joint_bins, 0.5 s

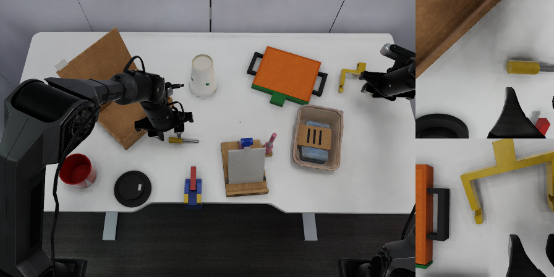R joints -20 142 -93 25 29 -21, 489 -446 72, 35 8 -93, -32 -93 -19, 30. L joints -23 132 -79 -9 39 -25, 355 111 66, -5 -12 -99, 13 -98 11, 37. Camera 10 -2 857, 39 2 -92, 1 -100 -1

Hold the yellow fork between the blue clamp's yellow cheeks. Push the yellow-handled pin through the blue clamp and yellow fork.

125 141 109 106 115 111 78 134 127 132 113 125 96 97
